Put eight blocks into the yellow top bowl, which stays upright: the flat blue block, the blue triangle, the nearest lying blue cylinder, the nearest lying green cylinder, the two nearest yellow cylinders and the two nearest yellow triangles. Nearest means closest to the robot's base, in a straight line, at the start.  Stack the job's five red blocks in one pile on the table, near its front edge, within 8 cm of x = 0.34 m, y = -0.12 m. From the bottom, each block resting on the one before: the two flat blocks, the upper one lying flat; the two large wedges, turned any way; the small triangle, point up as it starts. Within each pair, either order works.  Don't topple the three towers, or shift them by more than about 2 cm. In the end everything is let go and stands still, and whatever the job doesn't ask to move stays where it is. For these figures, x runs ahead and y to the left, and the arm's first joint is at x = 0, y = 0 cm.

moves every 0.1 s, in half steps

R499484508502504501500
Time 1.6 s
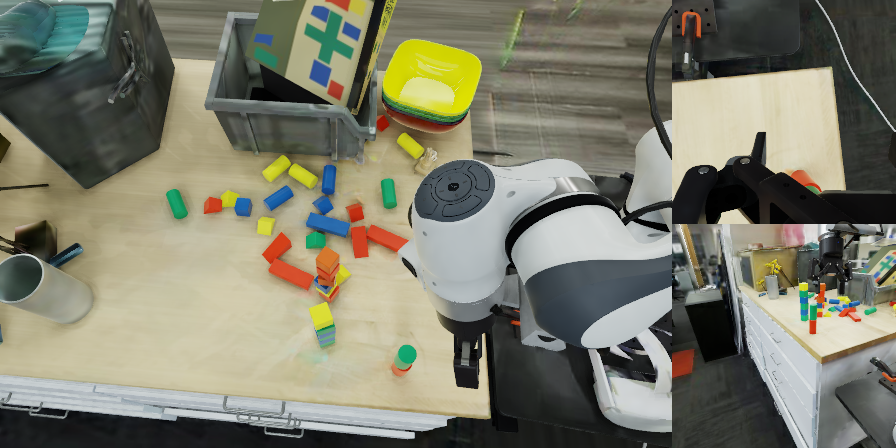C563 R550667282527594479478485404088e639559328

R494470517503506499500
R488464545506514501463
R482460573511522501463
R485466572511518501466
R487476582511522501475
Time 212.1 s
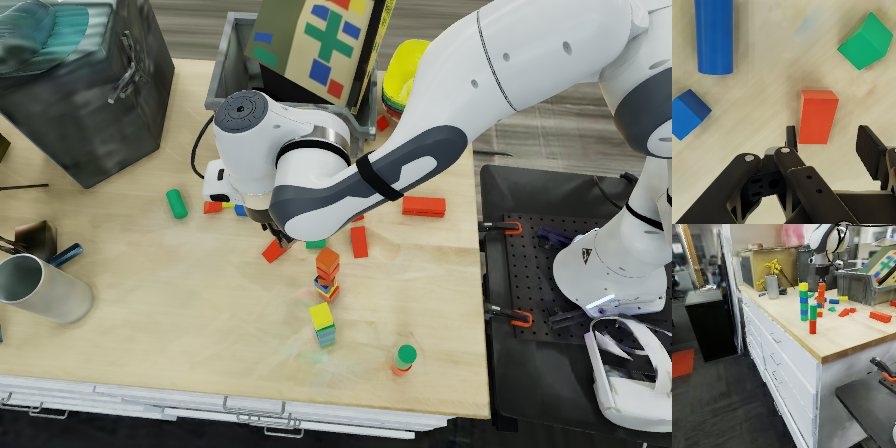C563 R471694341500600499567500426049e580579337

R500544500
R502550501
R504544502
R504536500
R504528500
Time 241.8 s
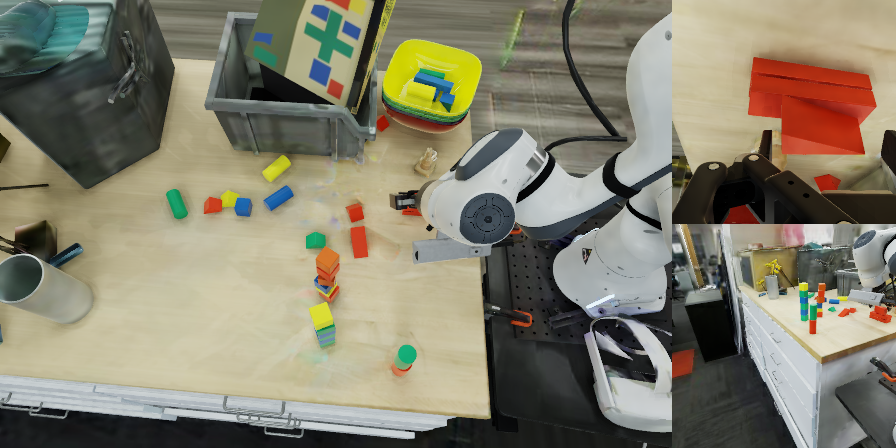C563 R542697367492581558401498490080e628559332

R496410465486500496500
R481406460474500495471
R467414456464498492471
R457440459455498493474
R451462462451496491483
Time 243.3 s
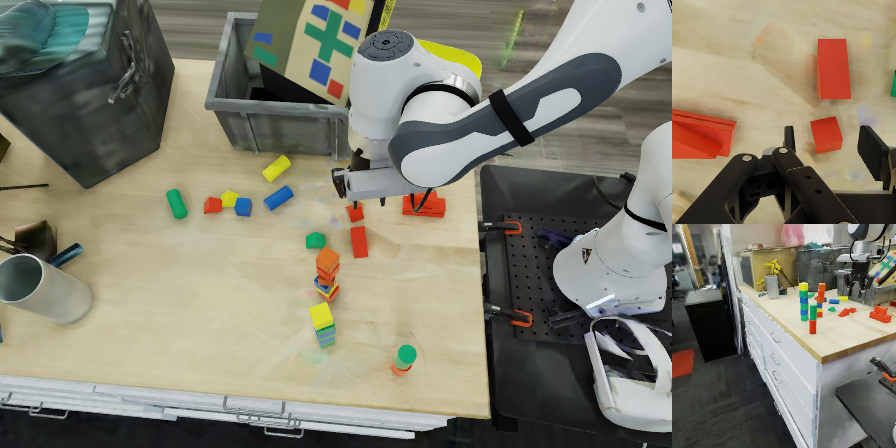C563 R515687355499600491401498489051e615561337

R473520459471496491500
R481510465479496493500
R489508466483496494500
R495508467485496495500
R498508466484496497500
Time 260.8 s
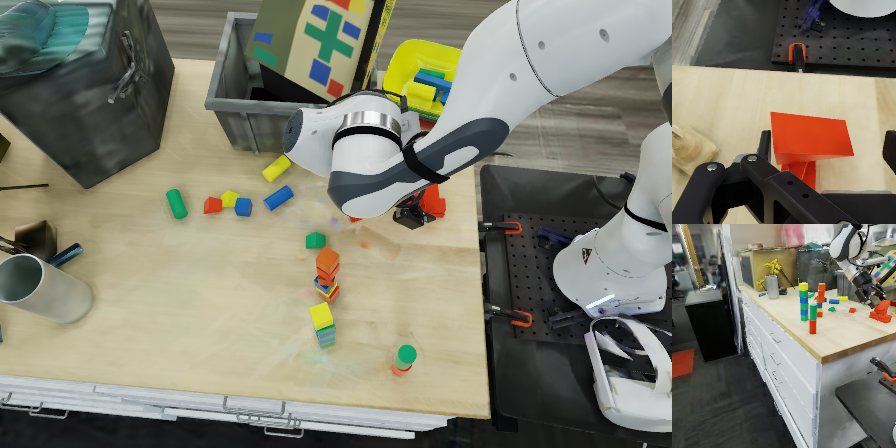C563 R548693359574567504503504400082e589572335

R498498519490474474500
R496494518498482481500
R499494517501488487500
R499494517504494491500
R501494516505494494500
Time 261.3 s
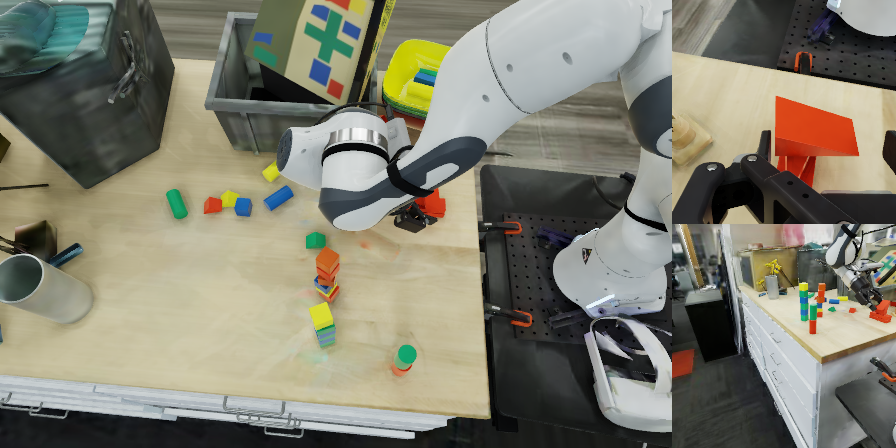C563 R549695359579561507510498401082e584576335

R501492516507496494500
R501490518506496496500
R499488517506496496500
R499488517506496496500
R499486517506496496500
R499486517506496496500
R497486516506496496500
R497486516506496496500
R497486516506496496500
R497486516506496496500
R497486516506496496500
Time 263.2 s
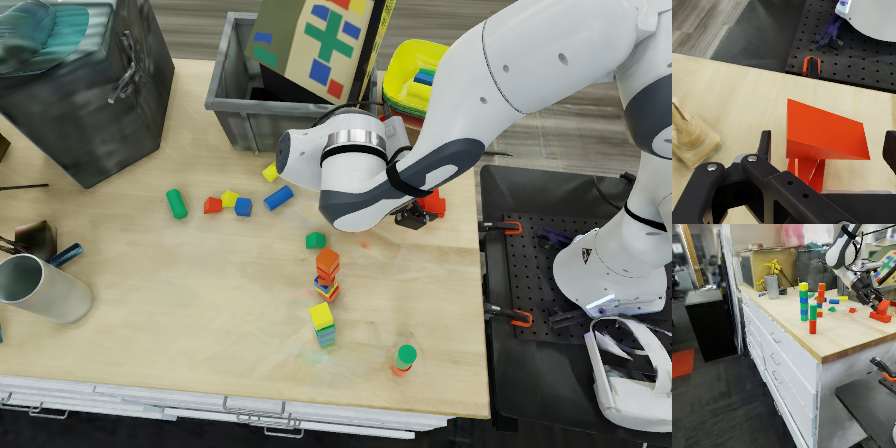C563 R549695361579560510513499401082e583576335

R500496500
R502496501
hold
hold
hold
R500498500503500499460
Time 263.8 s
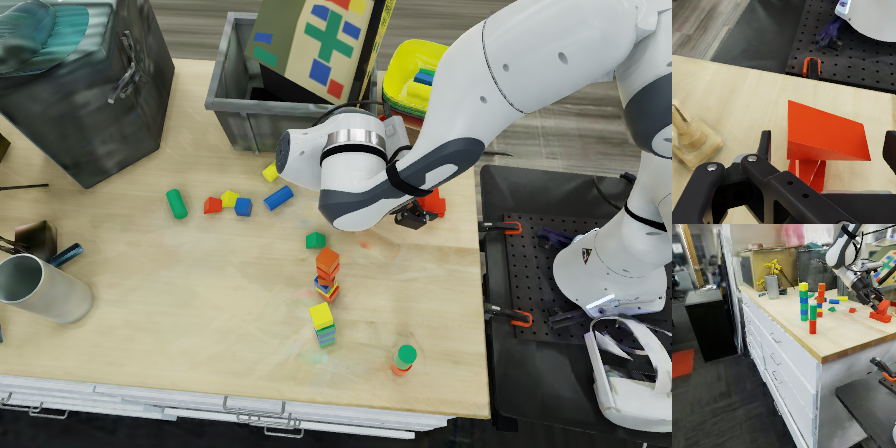C563 R549695361580560510512500401080e583576335

R500498500501500498460
R500498500500500500460
R500500500500500500460
R500500500500500500460
R500500500500500500460
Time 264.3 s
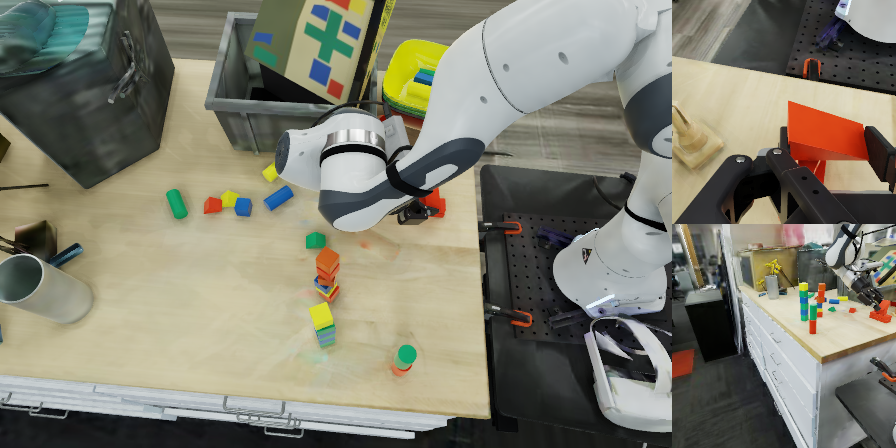C563 R549695361580559510512500401057e583576335

R500500500500500500460
R500500500500500500460
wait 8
R500486500
R500472500
R497468501508504506490
R497468501516508514490
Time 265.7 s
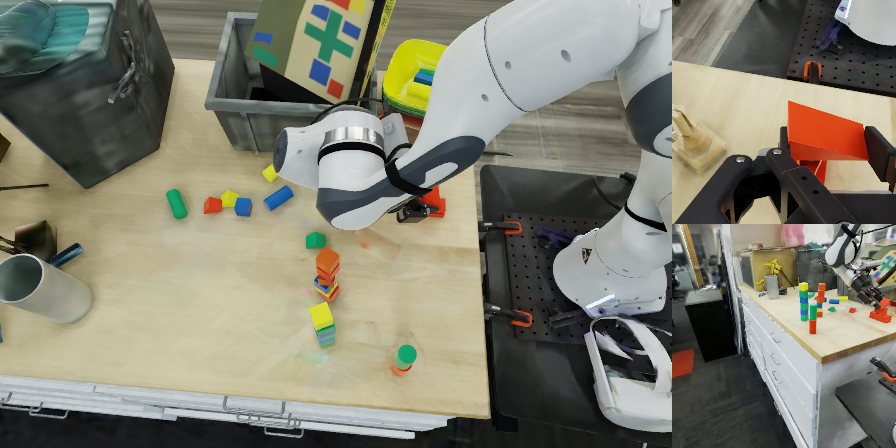C563 R548693362580559511511502401057e584576335

R500472500526512521490
R504478500531514528490
R508486497536514532490
R511492494537516534490
R514494493536516536490
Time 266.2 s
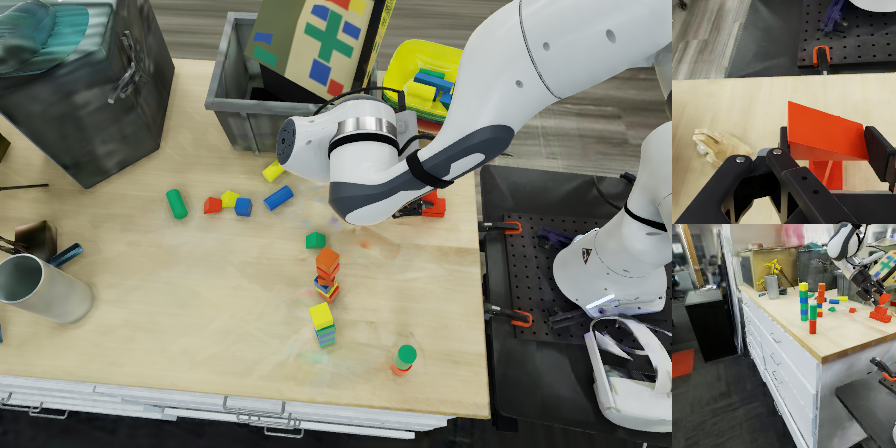C563 R546689363573567516500524403057e591571335

R516496494535516538490
R515496496535518538490
R517498497533518539490
R514498498533520539490
R514498498530520540490
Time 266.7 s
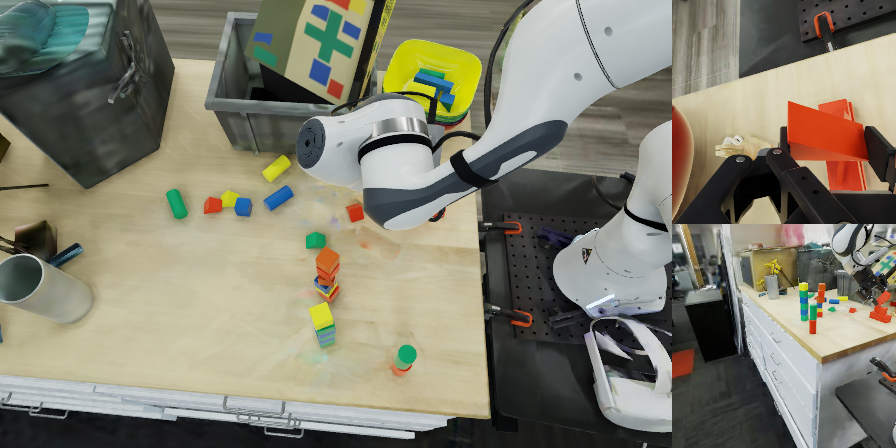C563 R545688364561575525481545413057e601566334

R514498498530522540490
R515500496527522541490
R515500496527522543490
R515500496527520543490
R513500495525522542490
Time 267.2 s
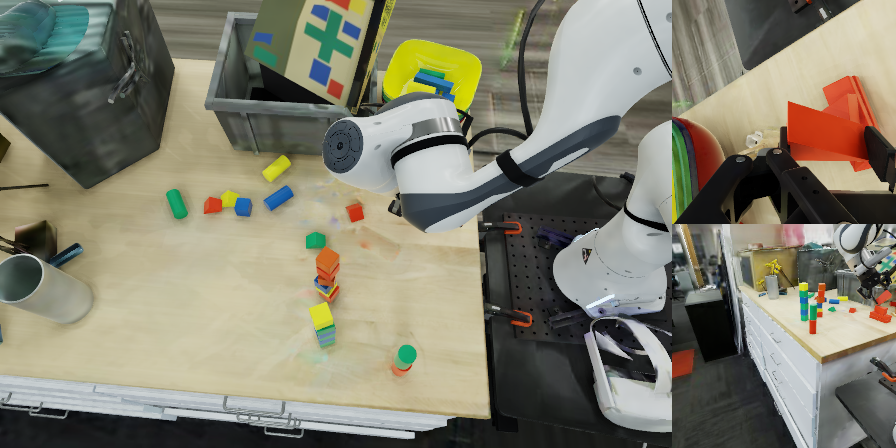C563 R545686365548581534458555428057e611562334

R514500493522522543490
R513502491522522543490
R513502491519522544490
R513502491519522544490
R512502488519522544490
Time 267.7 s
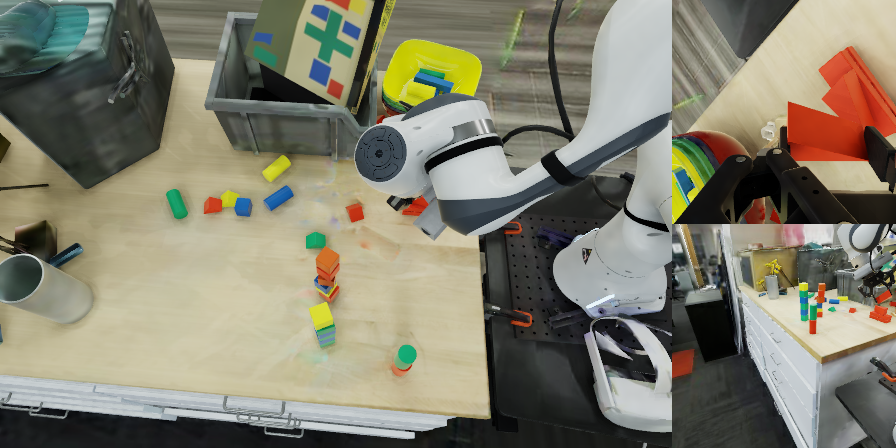C563 R544685367533584542434553447057e620560334

R512502488517520545490
R510502487517520545490
R512504488514520546490
R513504491512522545490
R512504492512522547490
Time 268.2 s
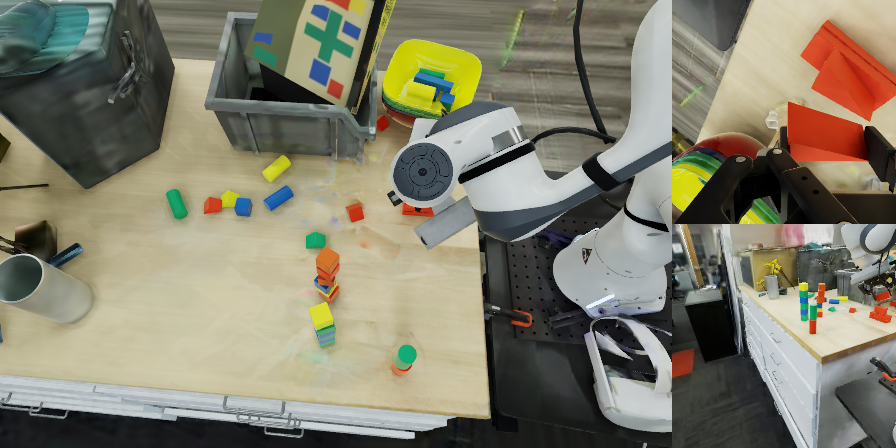C563 R543684367518584551415540465057e629559335

R511504494510522546490
R511504494509522548490
R511506494507520547490
R511510494507520547490
R512512492505520546490
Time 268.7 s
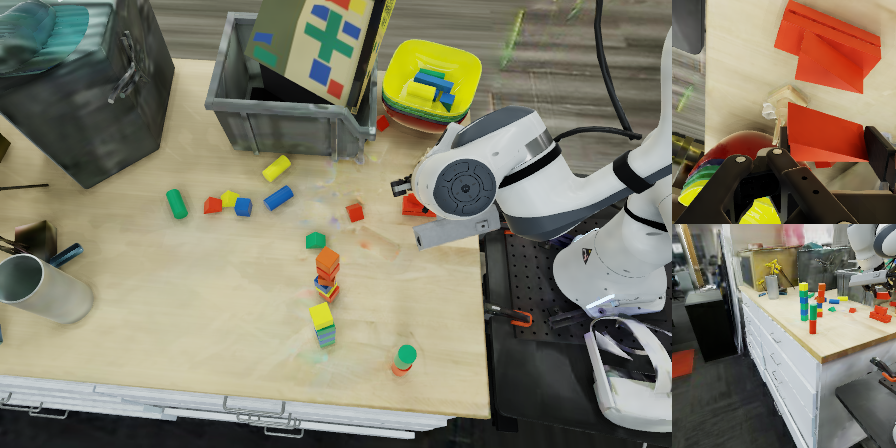C563 R542683369503581558403516483057e635558334

R513520491503516541490
R514524489499512535490
R515524487496506523490
R515524487494502513490
R513526486493498506490
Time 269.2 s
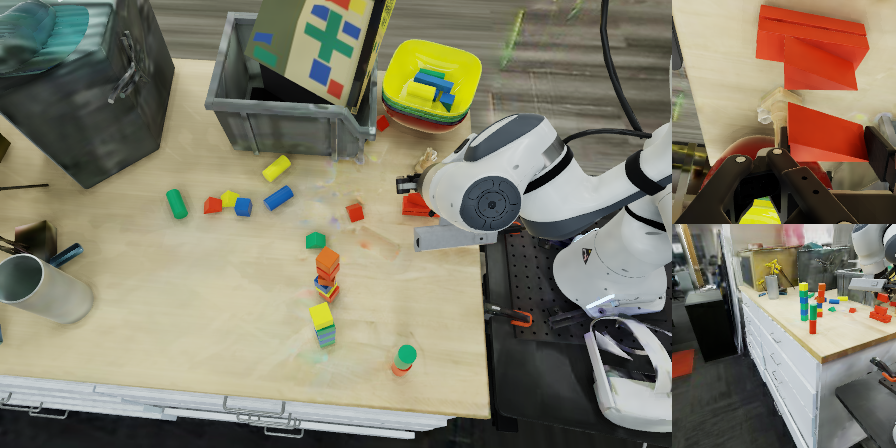C563 R542685369495579561400501491057e638558333

R511528485494498504490
R511530485492496503490
R511528485493496501490
R510526487493496501490
R508524486493496501490
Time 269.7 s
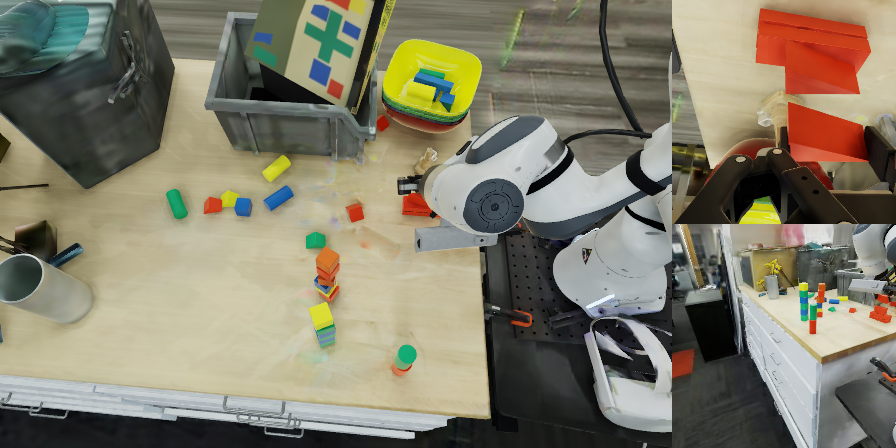C563 R543686369494579562400499492057e637558333

R508524486493496501490
R509522484494496499490
R509522484494496499490
R509522484494496499490
R510522487492496499490
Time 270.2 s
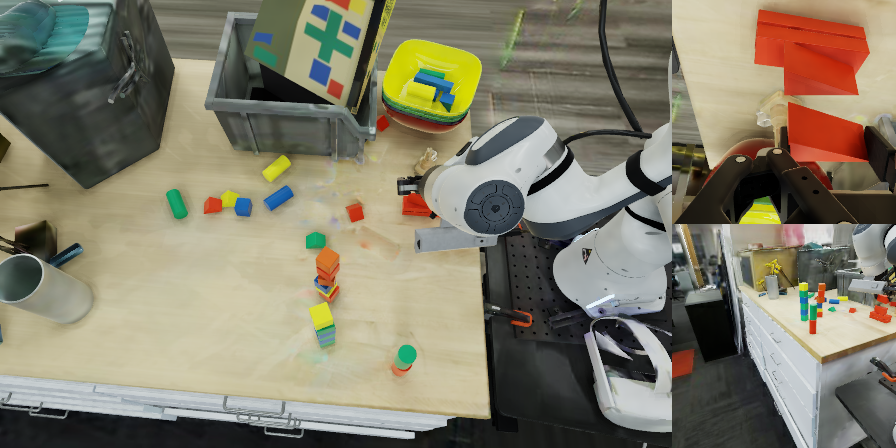C563 R543686369494578562400499491057e637558333

R510522487492496499490
R510522487492496499490
R510522487492496499490
R508522486492496499490
R509518489494496499490
R508512493
R504508495
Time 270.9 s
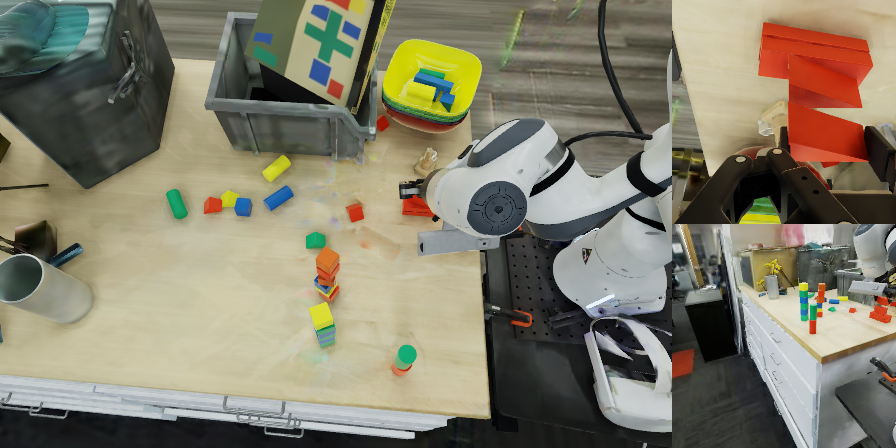C563 R543688368493580560400499490057e637558333

R502506496
R502506496
R503504497
R503504497
R503504497
R503504497
R503504497
R503504499
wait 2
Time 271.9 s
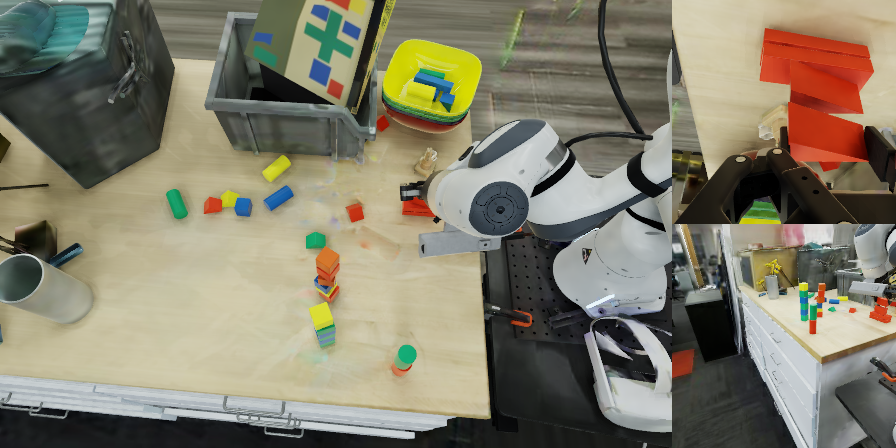C563 R544689367493580559401499490057e637558333

hold
hold
R499504502
R500510500
R500510500
R500512500
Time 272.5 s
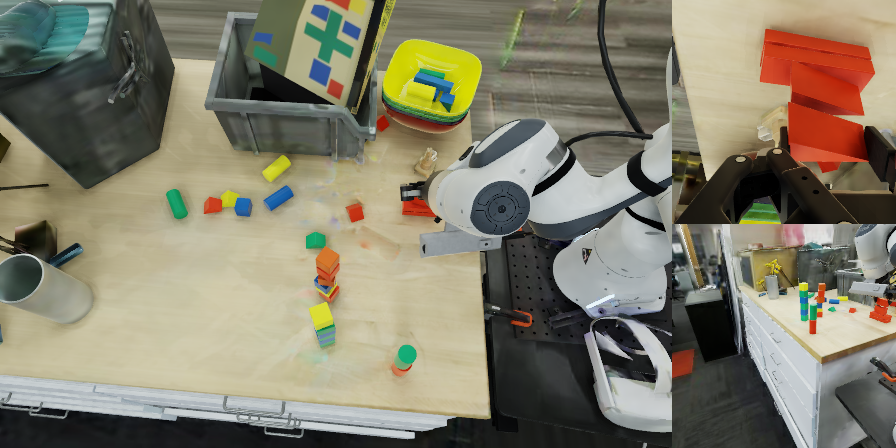C563 R544690368492580559401499489057e637558333

R500512500
R498510499
R498510499
R497508501500504500523
R497506501500504500523
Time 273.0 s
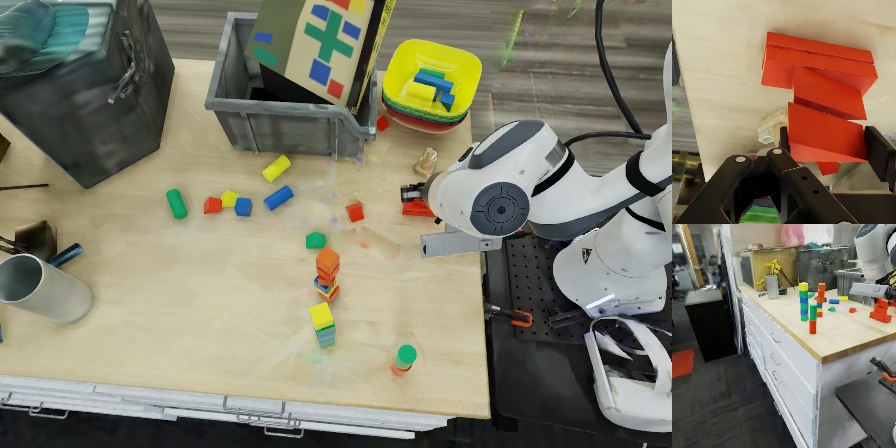C563 R544690368493580559401499488060e636558333

R497504501499504502523
R496504500499504502516
R496504500499504502508
R496504498
R496504498
R496504498
R496504498
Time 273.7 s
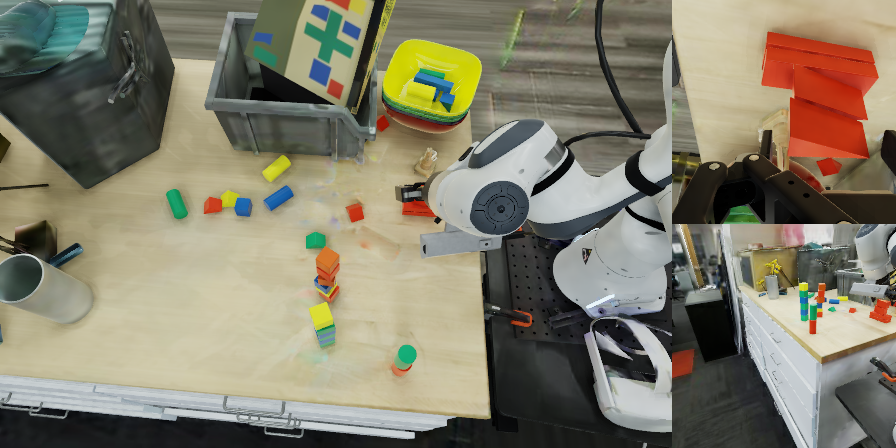C563 R544691368493581559401499489080e636558333

R496504498
R496504498
R496502498
R496502500
R496500500
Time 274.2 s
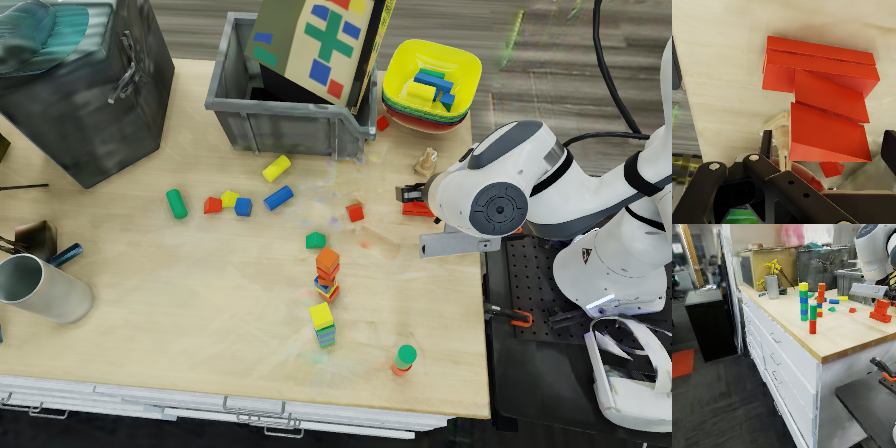C563 R544691368493581559400499490080e636558333

R496498500
R494498499
R494496499
R494496499
R494496499
R494496499
R494496499
R496498500
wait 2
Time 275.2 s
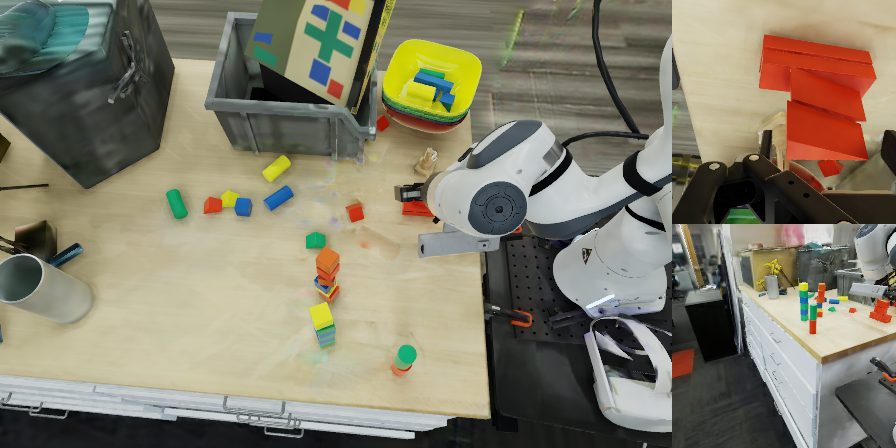C563 R544691368493581559400498490080e636558333

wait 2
R501482494
R501464489
R497438479497498497500
R498414471494496495500
R474416471484492493471
R451428473474488490471
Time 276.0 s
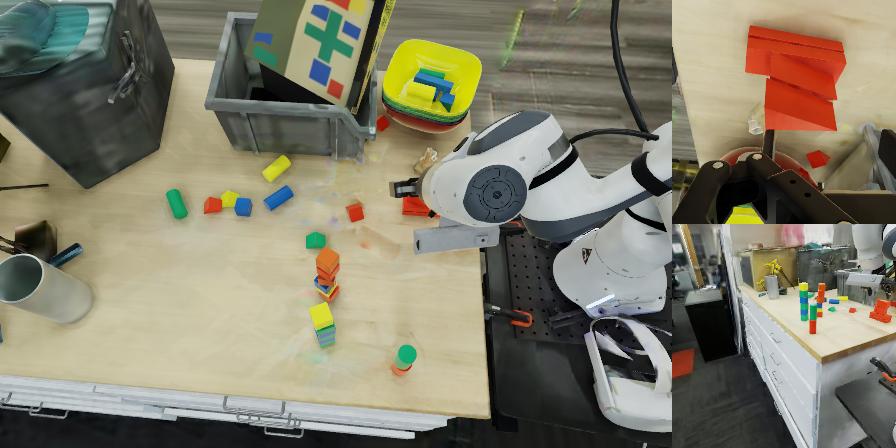C563 R539682364492584554401498489072e640559333

R457452483476490489474
R447478491471488487484
R437500493465486484493
R423518491459484484500
R411528492456482486500
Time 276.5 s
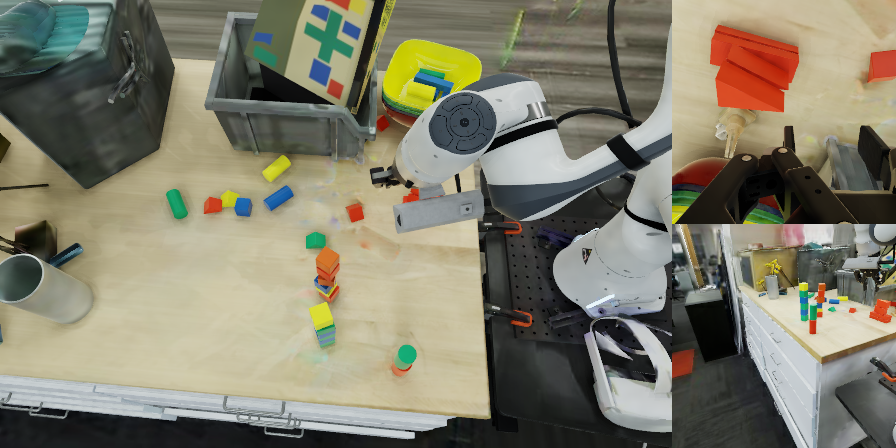C563 R528678363494593535402501481051e636559336

R404538494456482486500
R408544493457482487500
R426536493467486490500
R440538492475486493500
R450538488478488495500
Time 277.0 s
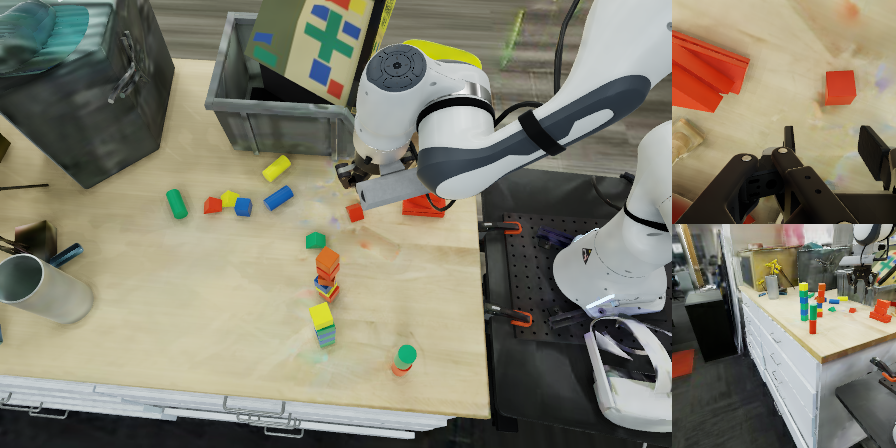C563 R516684364497599514403501474051e619560337

R460536486480488495500
R466530489482490496500
R472522489486492498500
R481518489489494499500
R485516489491496500500
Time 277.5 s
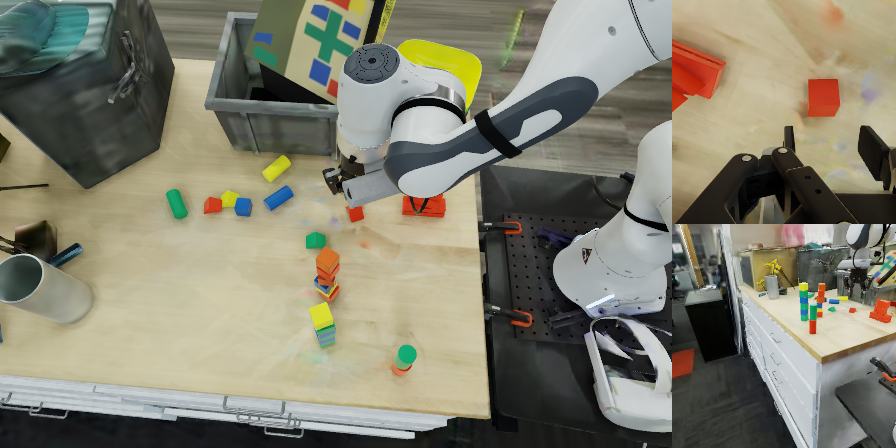C563 R510690364499600505405501470051e609562336

R491516487491496500500
R492516488491496500500
R493516490491496500500
R493514490492496499500
R494508493494496499500
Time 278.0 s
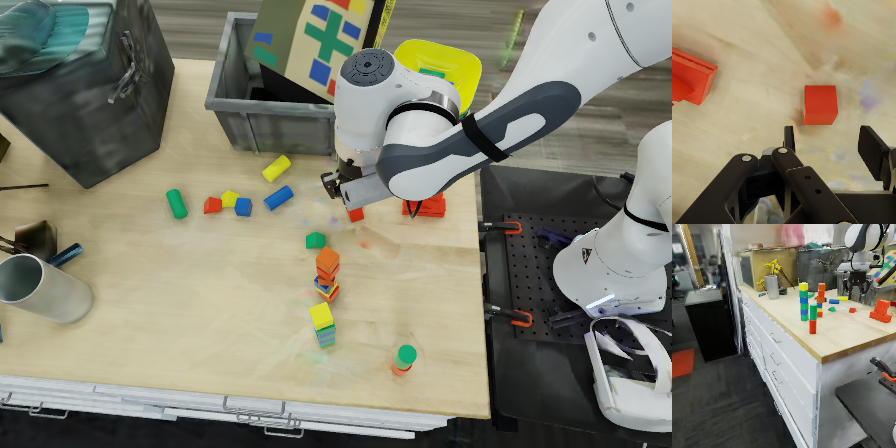C563 R509694363499600503405500468051e606563336

R494502493
R497498492
R497496492
R500496491
R500496491
R500496491
R500496491
R500496491
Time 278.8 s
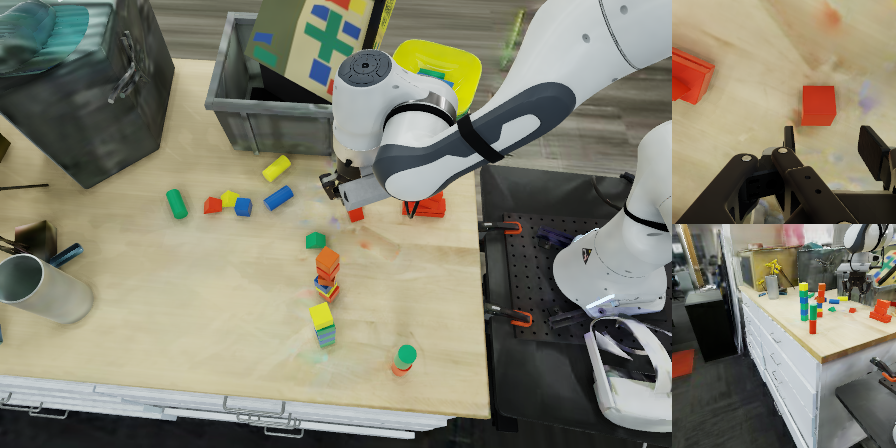C563 R509694363499600502405500468051e606564336

R499496493
R501496494
R502498496
R503498497
R503498497
R503498497
R503498497
R503498497
R503498497
R503498497
R503498497
R503498497
R503498497
R503498497
R503498497
R503498497
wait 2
R501512498
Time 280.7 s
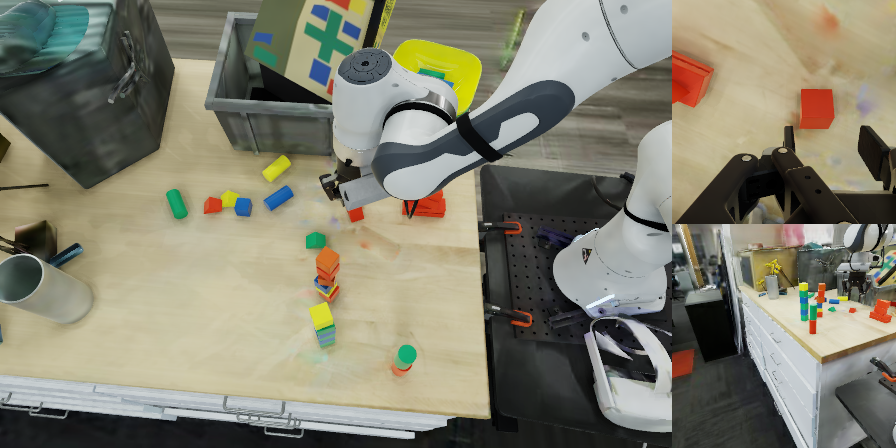C563 R509694362499600501406500467051e605564336

R501528498
R501542498
R500552500
R497554503
R494552504
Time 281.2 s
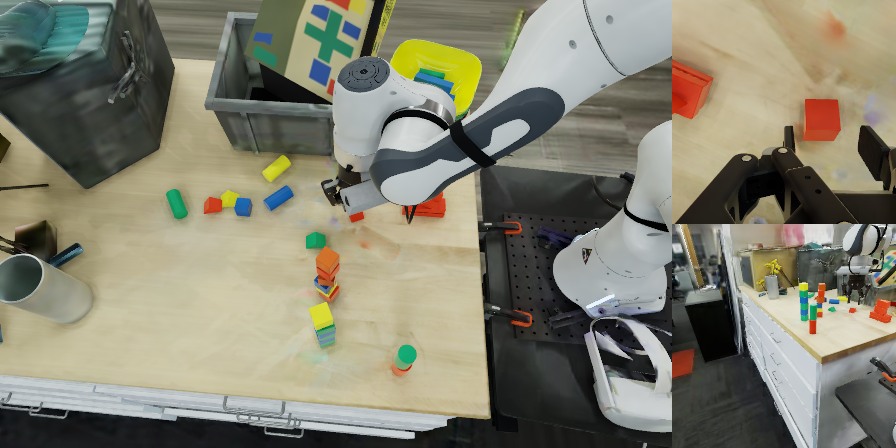C563 R510699361501600499406500467051e603565336

R493546506
R493540506
R493538506
R493532506
R493530506
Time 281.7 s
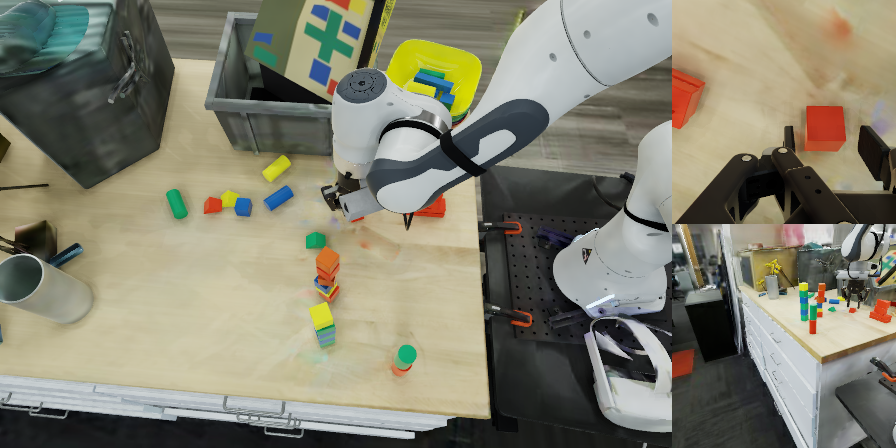C563 R510703361501600500406501467051e600566335

R495532506
R495528506
R495524506
R496518505
R494516504
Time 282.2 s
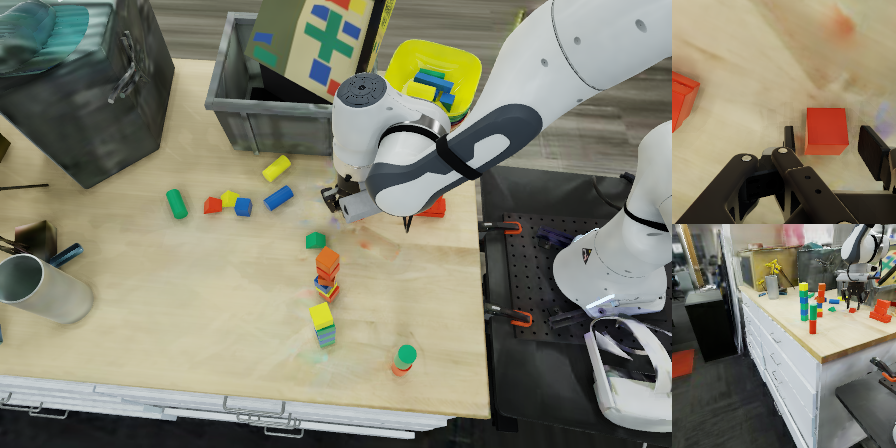C563 R509705362501600500406500467051e598567335

R497514503
R497510503
R497510503
R498508504
R498508504
R498508504501502503494
R497508503501502503494
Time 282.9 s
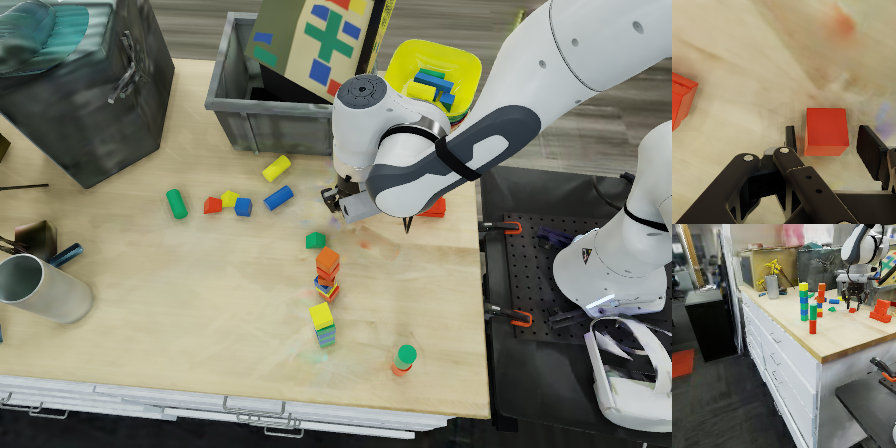C563 R509706362500600500405500467047e598567335

R497508503
R497508503
R497508503
R497508503
R499508502
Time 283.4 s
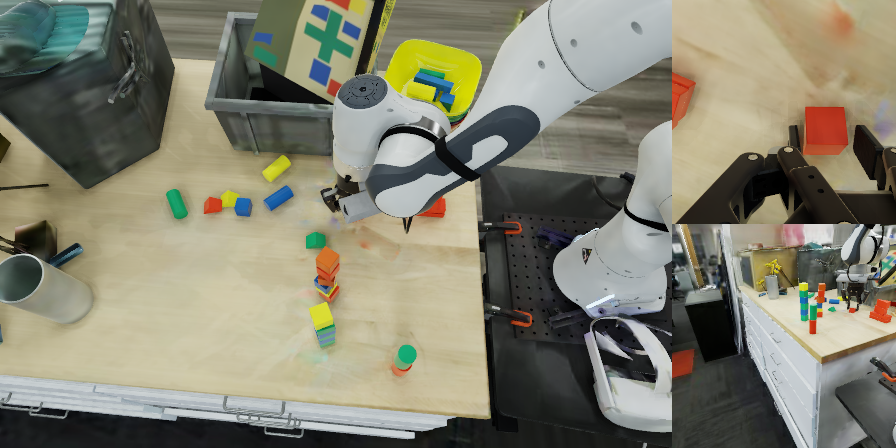C563 R509706362499600500405500468045e598567335

R500508500
R500504500
hold
R500500500500500500460
R500500500500500500460
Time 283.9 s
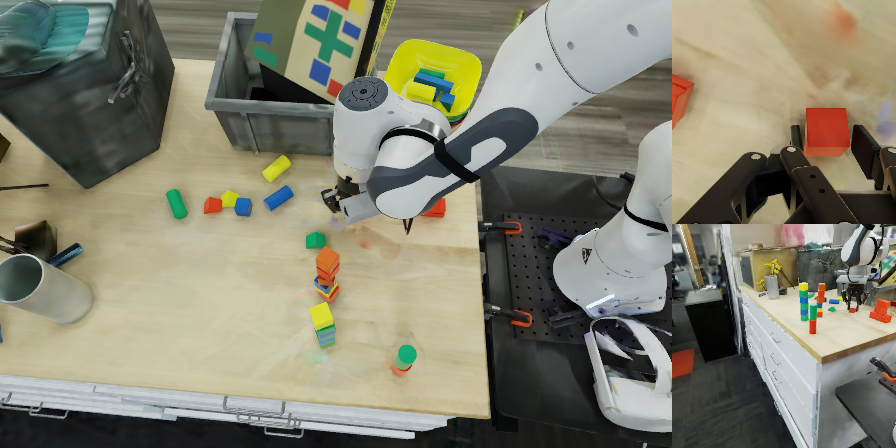C563 R509707362499600500405499468038e597567335

R500500500500500500460
R500500500500500500467
R500500500500500500471
R500500500500500500471
R500500500500500500471
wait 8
R500480500
R500460500
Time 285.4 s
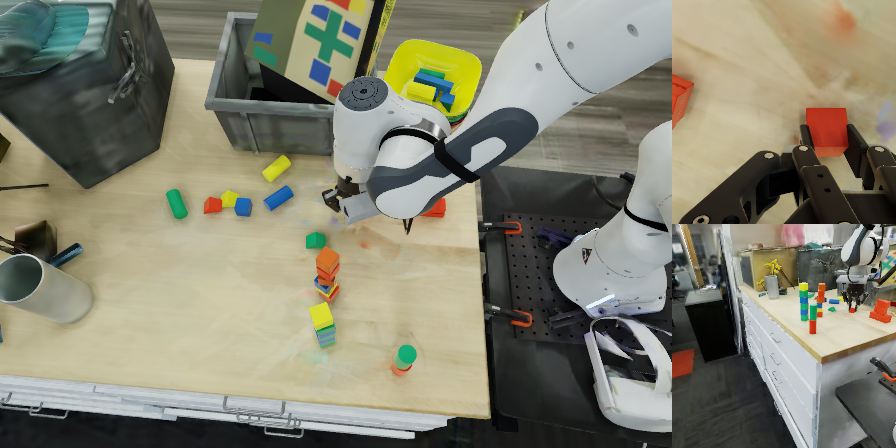C563 R509707362499600500405499468029e598567336

R506430501500486500490
R513404501500472500490
R527392504501458498490
R539390507501450498490
R553402509502448496490
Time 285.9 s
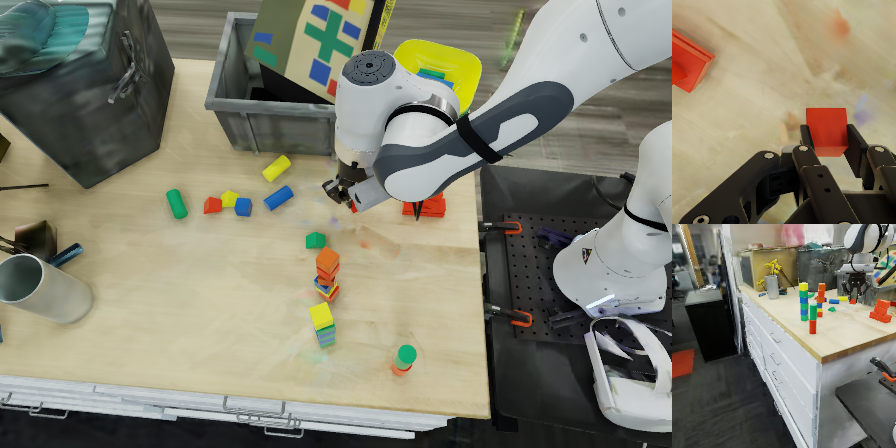C563 R509693362497600499413497450029e607563336

R565414508502446496490
R574428507502446496490
R578438507503446497490
R581444506503446497490
R583450507503444497490
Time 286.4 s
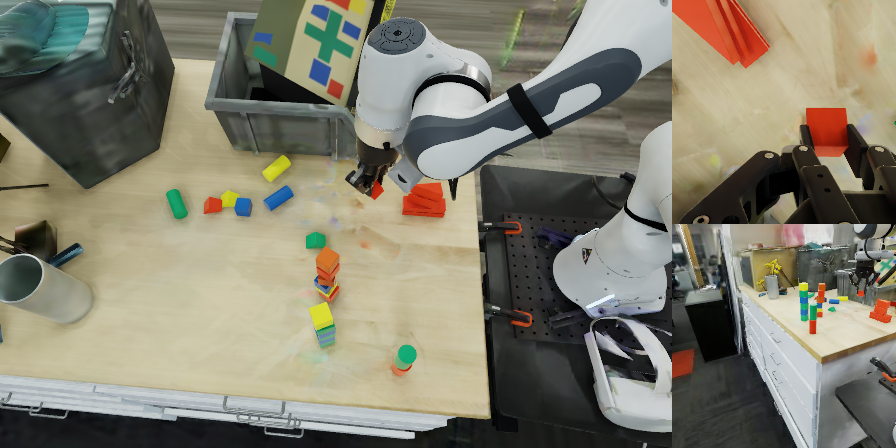C563 R518683362498600499434498425029e621560338

R586454509502444496490
R588456509502444496490
R590458510501446498490
R593460509501446498490
R597464509501446498490
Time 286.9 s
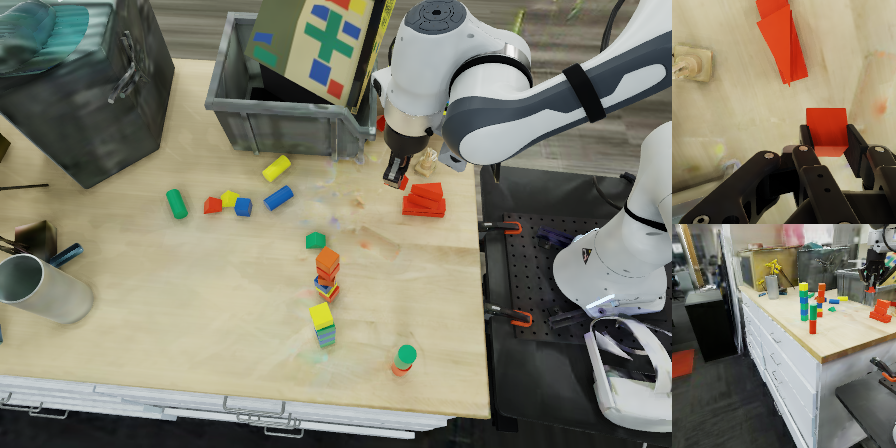C563 R530677363499600499463498407029e635559339

R600468508503446499490
R600484508503448499490
R595498508502452501490
R583506507500462500490
R561518506500474500490
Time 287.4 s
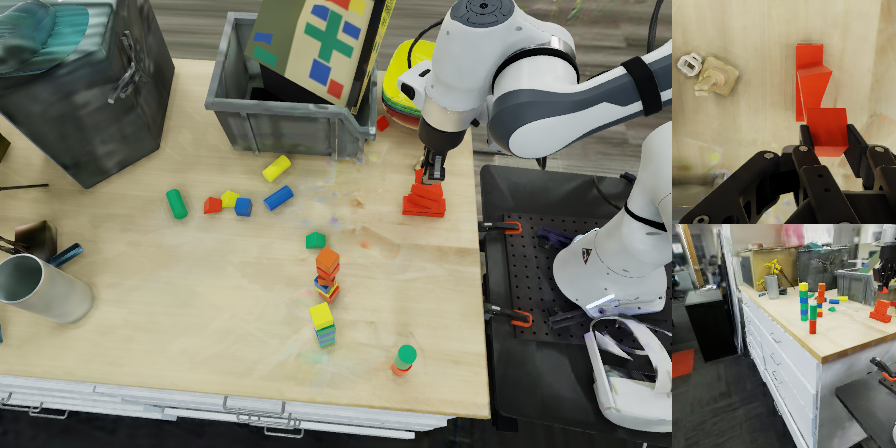C563 R542676364499600499489499401029e649560340

R540522505500482500490
R526526505502488501490
R514524508502492501490
R511520509504494502490
R506520511
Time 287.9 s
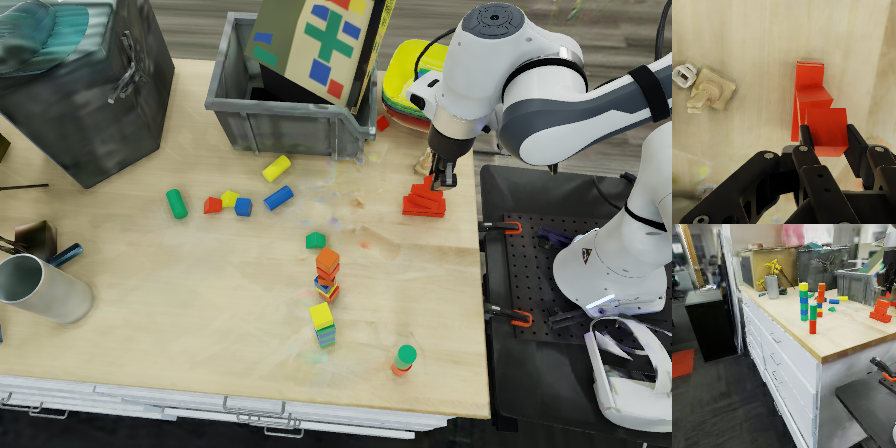C563 R547680363499600498496498400029e652561340

R505520513
R505522513
R502522514
R502518514
R502512514
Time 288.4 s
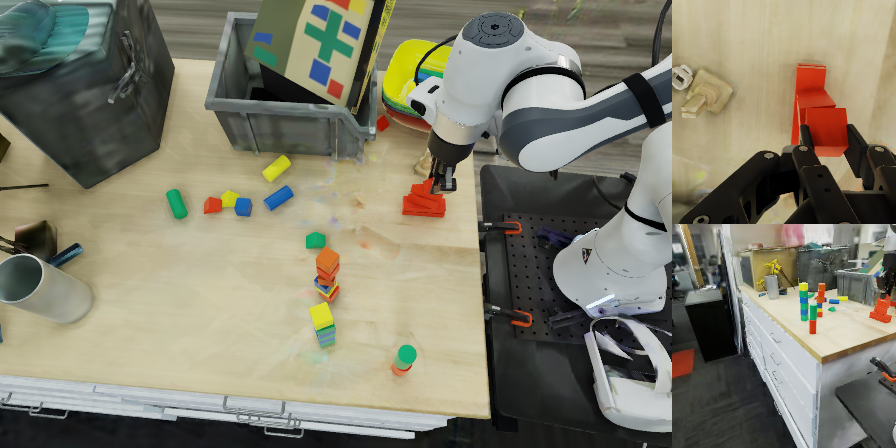C563 R547683363499600498497498400029e651560340

R502508514
R502504514
R502504514
R502504514
R502504514
R502504514
R503504512
R502504510
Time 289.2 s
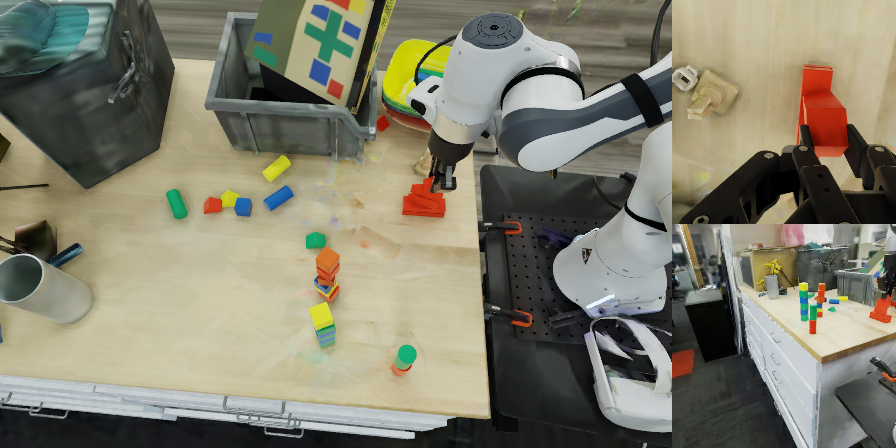C563 R548683364499600499497499400029e650560340

R501502503
hold
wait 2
R498506499
R498510499
R499508497
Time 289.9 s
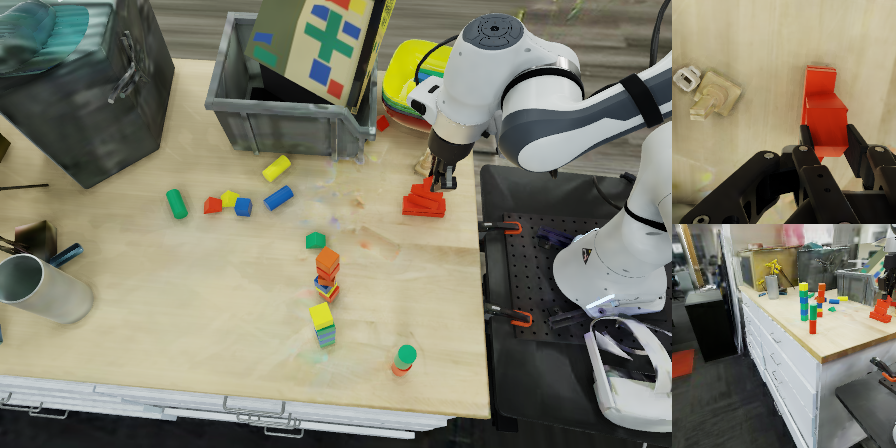C563 R548684365499600499498499400029e650560341

R499506497
R499502497500500500520
R498502499500500500520
R498500499500500500520
R498500499500500500513
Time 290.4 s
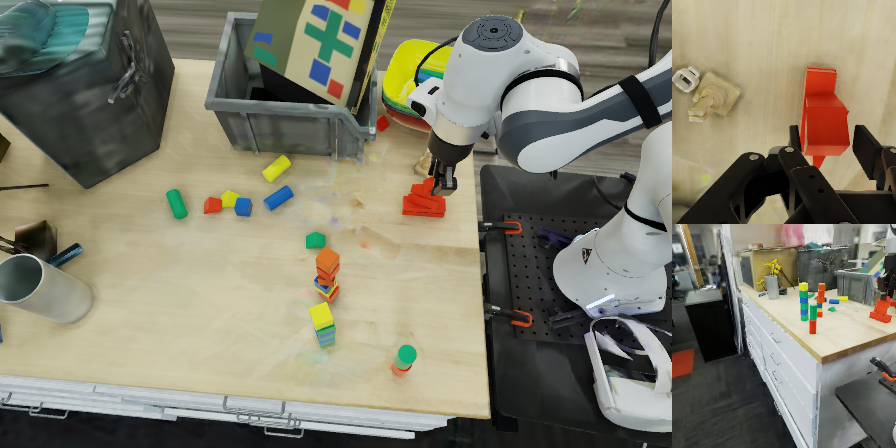C563 R548685365499600499498499400047e650560341

R498502499500500500505
hold
hold
hold
hold
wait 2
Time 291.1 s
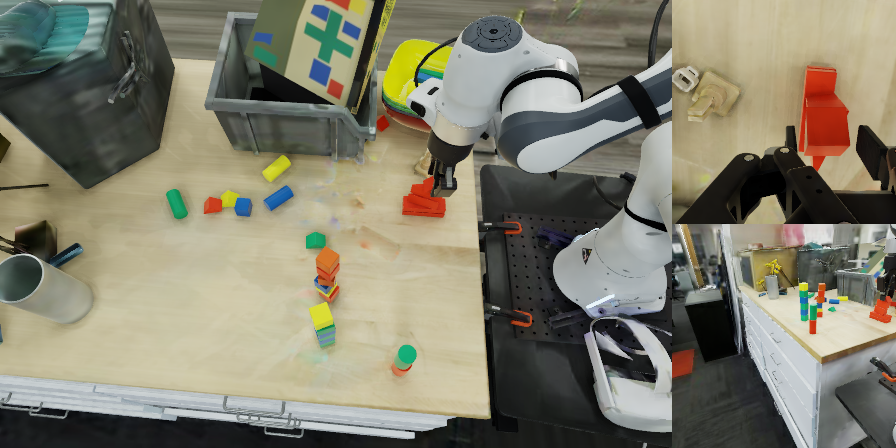C563 R548685365499600499498499400049e649560341

hold
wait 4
R500480500
R500464500
R500434500
R503406499
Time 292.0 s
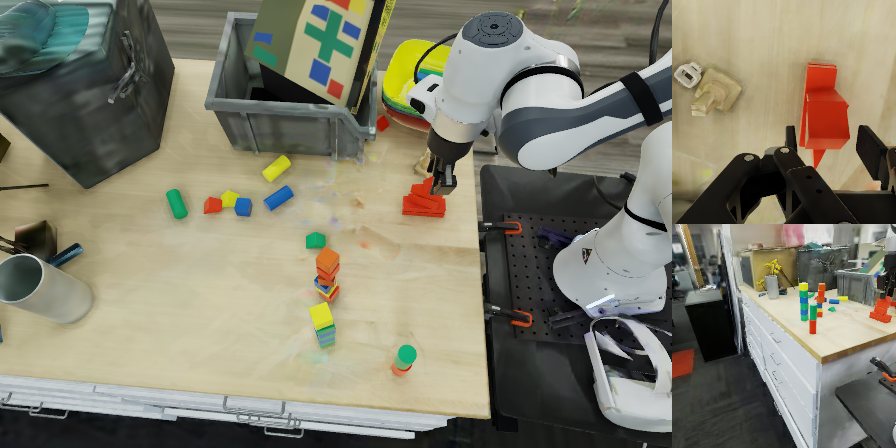C563 R547682365498600499498499400049e651561341

R518380495499500497521
R530366492499500497521
R537366491500500500518
R539372491500502500510
R534390493
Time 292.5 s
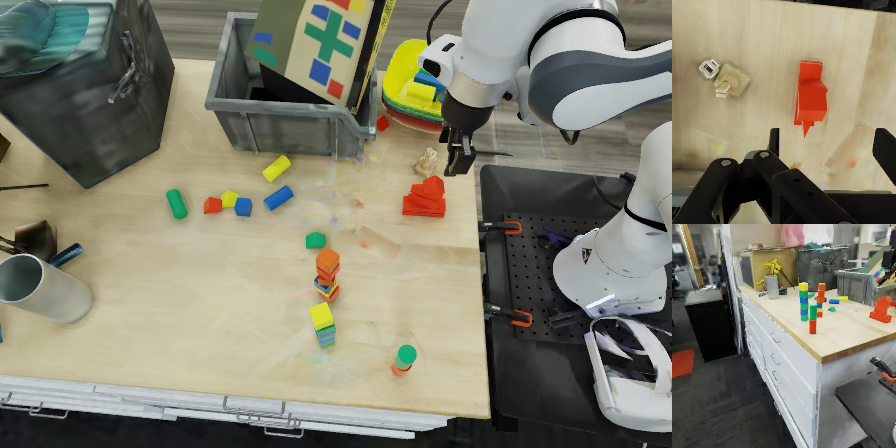C563 R550662365498600499499499400070e664564341

R528406495
R521436497
R515462496
R513478495
R513486495
